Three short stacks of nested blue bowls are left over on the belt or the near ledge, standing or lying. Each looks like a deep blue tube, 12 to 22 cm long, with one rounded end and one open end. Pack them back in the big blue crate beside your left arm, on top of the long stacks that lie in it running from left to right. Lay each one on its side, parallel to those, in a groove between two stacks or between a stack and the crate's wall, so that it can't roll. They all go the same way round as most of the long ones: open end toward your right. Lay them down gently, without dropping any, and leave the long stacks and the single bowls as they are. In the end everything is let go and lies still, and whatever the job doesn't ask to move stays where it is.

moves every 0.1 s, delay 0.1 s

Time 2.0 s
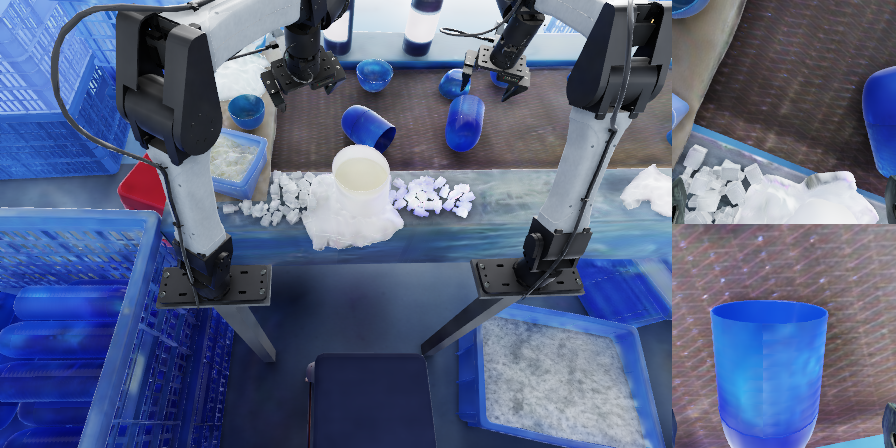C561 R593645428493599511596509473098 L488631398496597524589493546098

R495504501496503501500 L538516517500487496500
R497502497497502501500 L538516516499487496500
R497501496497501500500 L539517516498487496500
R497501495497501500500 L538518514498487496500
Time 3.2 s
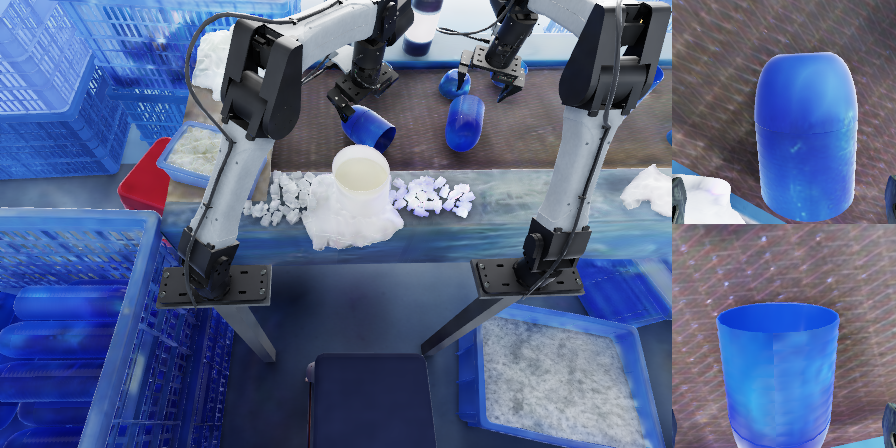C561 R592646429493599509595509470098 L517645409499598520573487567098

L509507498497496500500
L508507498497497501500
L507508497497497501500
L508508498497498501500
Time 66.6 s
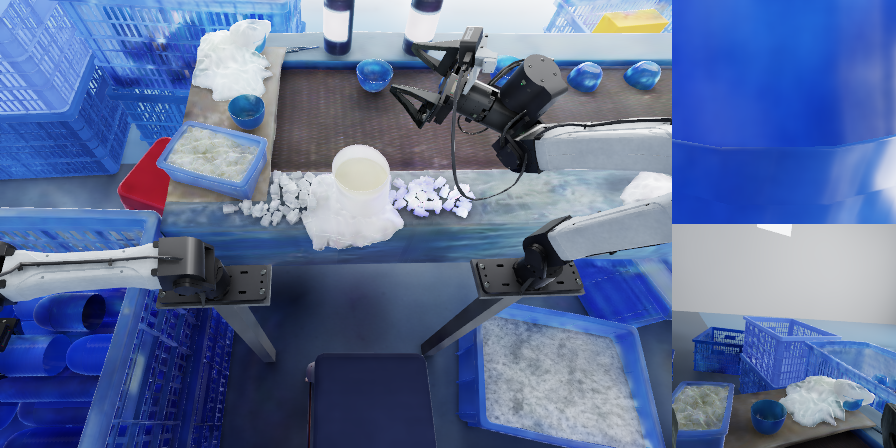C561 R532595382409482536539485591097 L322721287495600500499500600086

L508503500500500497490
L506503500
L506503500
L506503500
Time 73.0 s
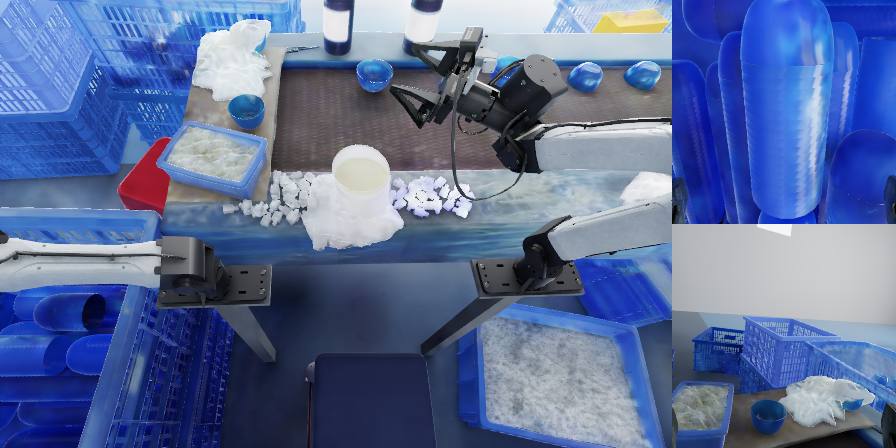C561 R532595382409482537539485591097 L319688286499600499499501600098

L499498500
L499498499
L499498500
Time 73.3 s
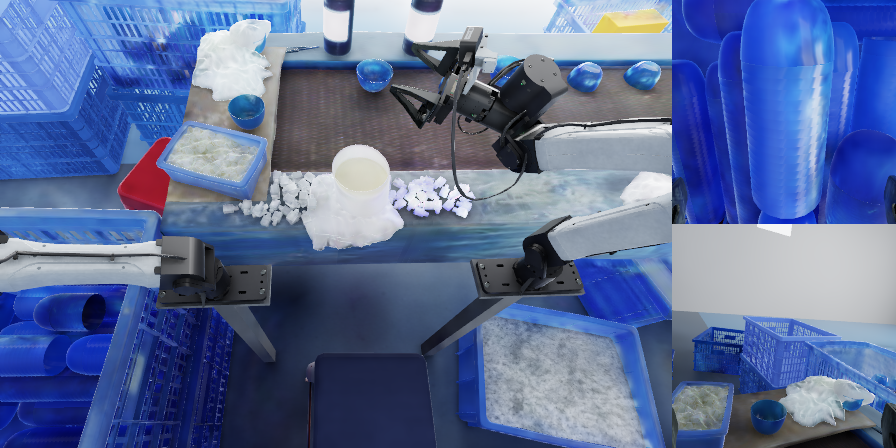C561 R532595382409482537539485591097 L319688286499600499499501600098

done
